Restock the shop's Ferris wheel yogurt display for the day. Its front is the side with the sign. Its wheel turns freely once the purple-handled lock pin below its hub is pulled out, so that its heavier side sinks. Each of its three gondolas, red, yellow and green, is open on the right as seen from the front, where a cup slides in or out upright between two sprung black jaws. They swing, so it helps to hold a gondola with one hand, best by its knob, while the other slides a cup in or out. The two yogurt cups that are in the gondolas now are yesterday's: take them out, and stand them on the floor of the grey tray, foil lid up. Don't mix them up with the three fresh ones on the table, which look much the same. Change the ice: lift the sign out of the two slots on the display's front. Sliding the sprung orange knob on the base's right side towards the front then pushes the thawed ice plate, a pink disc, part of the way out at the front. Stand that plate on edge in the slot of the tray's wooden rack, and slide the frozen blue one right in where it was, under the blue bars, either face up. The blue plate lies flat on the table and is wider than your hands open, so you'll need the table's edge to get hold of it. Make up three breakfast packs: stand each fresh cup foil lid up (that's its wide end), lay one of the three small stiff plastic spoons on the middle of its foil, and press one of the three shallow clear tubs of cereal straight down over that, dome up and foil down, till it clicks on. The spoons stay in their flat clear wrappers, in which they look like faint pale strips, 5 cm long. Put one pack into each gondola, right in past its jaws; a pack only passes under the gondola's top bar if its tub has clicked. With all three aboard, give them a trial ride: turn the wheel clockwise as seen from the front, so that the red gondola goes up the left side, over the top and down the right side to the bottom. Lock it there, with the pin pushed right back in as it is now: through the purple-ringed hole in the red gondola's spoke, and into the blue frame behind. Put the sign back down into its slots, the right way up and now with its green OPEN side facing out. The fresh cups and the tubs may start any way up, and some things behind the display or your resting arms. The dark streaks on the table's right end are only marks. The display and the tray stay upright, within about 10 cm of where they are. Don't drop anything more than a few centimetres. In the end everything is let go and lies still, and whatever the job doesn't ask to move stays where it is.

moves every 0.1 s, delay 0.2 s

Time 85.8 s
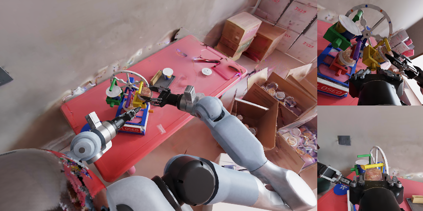C556 R481656369414524545547501588055e599650263 L476669356549541577570429493016e371664244

R494500500
R494500500
R494500501
R494500501e502495506
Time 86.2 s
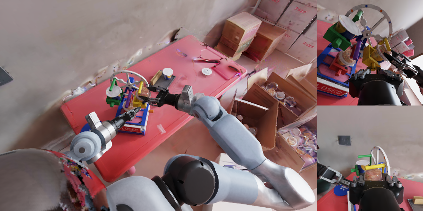C556 R479656370414524545547501588055e599650265 L476669356549541577570429493016e371664244

R494500500e503494505
R495501500
R496501500
R498501501
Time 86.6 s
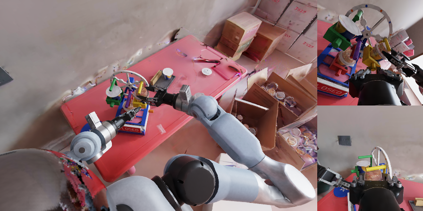C556 R477656370414524545547501588055e599649267 L476669356549541577570429493016e371664244

hold
hold
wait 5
R500500500500500500514
R500500500500500500511
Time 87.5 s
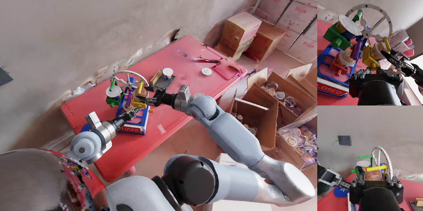C556 R476656370414524545547501588055e600649268 L476669356549541577570429493016e371664244

R500500500500500500509
hold
hold
hold
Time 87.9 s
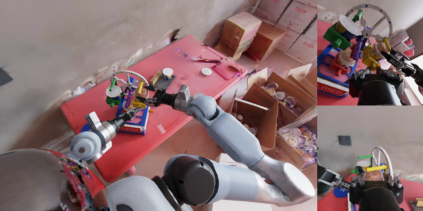C556 R476656370414524545547501588064e599649268 L476669356549541577570429493016e371664244

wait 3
R506499498
R511499496
R515499496
R514499497
R513499498
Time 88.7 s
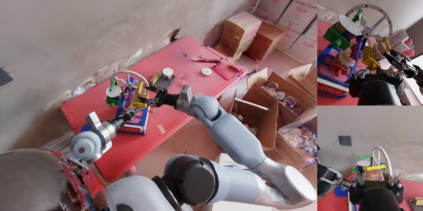C556 R479656369414524545546501589064e599649265 L476669356549541577570429493016e371664244

R512499498
R511499498
R510499498
R510500498
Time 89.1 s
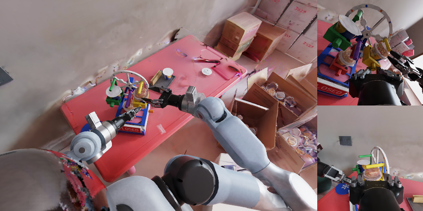C556 R483655367414524545546501589064e599648260 L476669356549541577570429493016e371664244

R509500499
R514493495500500500471
R521486491501500500471
R515490494501501500479
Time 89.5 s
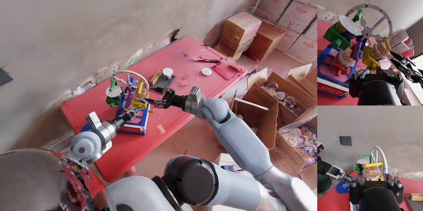C556 R487654366414524544546501589060e599648257 L476669356549541577570429493016e371664244

R505497498500501500495
hold
hold
hold
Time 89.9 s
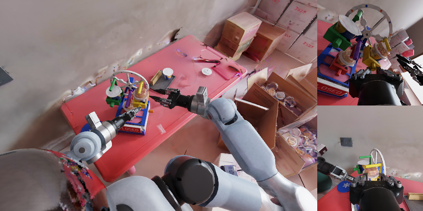C556 R491651364414524545546501589036e598648252 L476669356549541577570429493016e371664244

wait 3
R502506502499501499500e500500498
R506524506498506498500e498500493
R512547510496511497500e496500485
R515567507493514496500e494500479
R518580501492517494500e492499475
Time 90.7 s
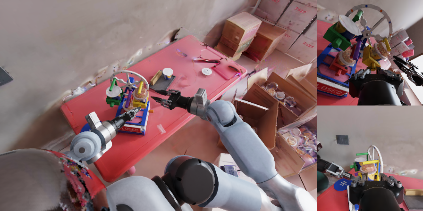C556 R493658367418526550552501585036e597648249 L476669356549541577570429493016e371664244

R519586491492519494500e490498470
R516584479492518494500e488497468
R512577469492517494500e487497469
R508565463493516495500e487496470
